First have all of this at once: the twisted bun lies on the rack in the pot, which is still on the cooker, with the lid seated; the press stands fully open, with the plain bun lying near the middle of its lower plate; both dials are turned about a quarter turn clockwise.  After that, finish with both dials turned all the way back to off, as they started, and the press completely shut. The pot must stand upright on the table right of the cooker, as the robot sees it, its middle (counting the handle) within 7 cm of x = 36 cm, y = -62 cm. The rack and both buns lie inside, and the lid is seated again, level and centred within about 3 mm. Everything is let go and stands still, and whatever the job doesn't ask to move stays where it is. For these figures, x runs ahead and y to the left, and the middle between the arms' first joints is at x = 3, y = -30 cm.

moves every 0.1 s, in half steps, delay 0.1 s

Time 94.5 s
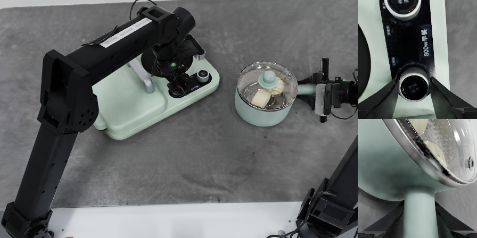C557 R574674390428550548495427568027 L495670387517598509554498416033

R504520486494500506490 L497498508501364498490
R501518487493500503490 L496498507502366501490
R499516487492498502524 L496498507502388501490
R500516486492498502524 L496498507503408502490
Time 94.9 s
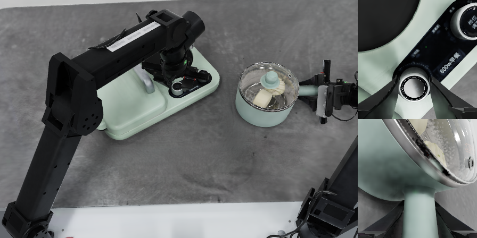C557 R575674390427548549497426568029 L495670387505599516598499480033

R512506474492500502527 L496496507503448502514
R525510457486500496510 L496496507505476503514
R523486448488500492505 L496486502504490500518
R515474443487500487500 L493478496502496504509
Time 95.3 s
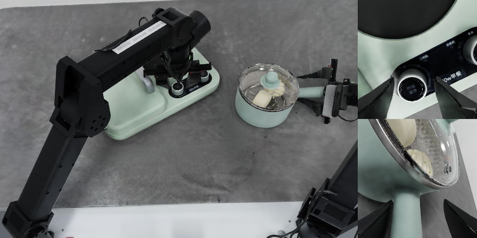C557 R576669388424542549501425566057 L495669388500598518599498510046

R510466440487498487500 L493470493502498504505
R507494455486498489500 L492478495
R507514467481498488500 L483470486504500500505
R505518477483498486500 L477460481508498498505
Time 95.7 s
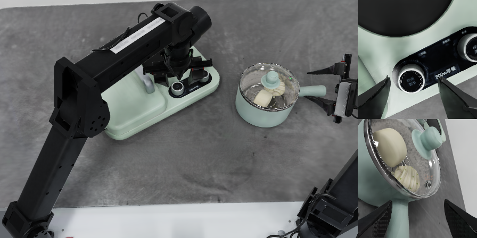C557 R577659382424541551502424564058 L495665387500598519599498511054

R506514480483498486500 L479452482512498496500
R507518481483498486500 L485462486512498496500
R507524481483498486500 L486476489508500498500
R508528479483498486500 L490484494506500502500
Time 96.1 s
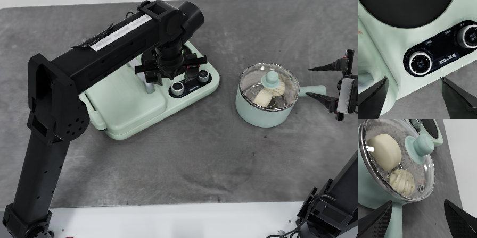C557 R577655382424541551502424564058 L492658383504597524599493511057

R508534479483498486500 L490486496506500502500
R507536481483498486500 L487488494506500502500
R507538481483498486500 L488484492506498499500
R507538481483498486500 L489484495507498500500
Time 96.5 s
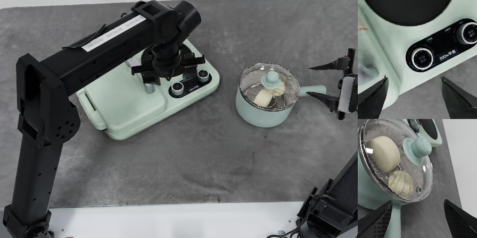C557 R577654382424541551502424565058 L491655382505596526599492511057

R507538481483498486500 L489486495507498500500
R508536484485498486500 L489488495
R508530488489498488500 L492492497
R505522492493498493500 L493496500
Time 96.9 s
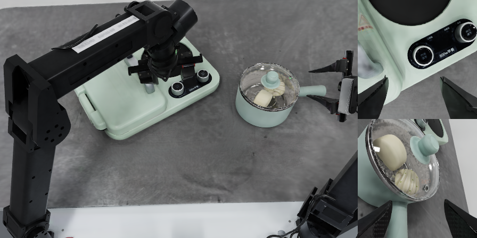C557 R577656381425546548499426568058 L490653381507596529599489511057

R503514495495498497500 L493498500
R502506497 L493498500
L493498500
L494500501
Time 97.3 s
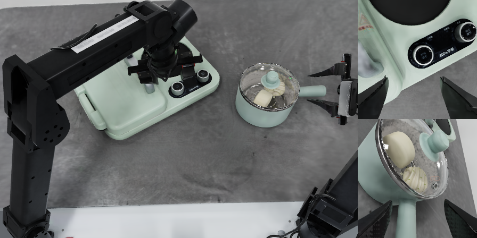C557 R578658379426548546497429570058 L490653381507595529599490511057

L494500501
hold
hold
hold
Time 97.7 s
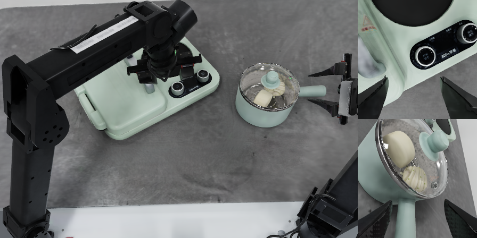C557 R578658380426549546497428570058 L489653381506595530599491511057

hold
hold
hold
hold
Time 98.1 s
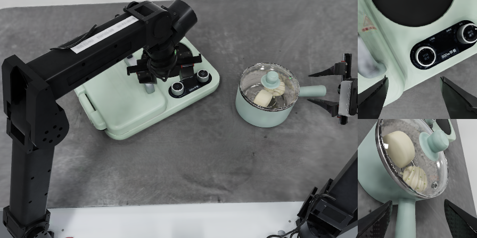C557 R578658380426549546497428570058 L489653381506595530599491511057

hold
hold
hold
hold
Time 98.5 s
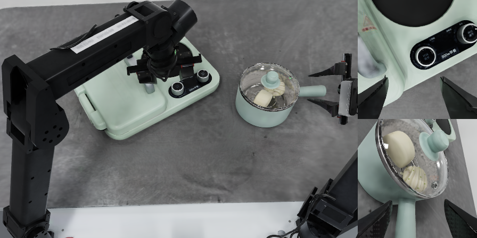C557 R578658380426549546497428570058 L489653381506595530599491511057

hold
hold
hold
hold
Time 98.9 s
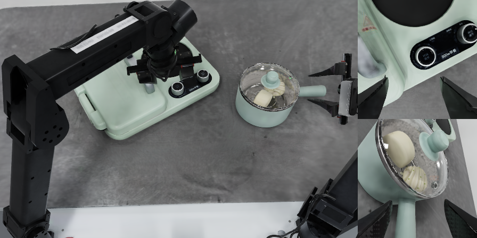C557 R578658380426549546497428570058 L489653381506595530599491511057

done
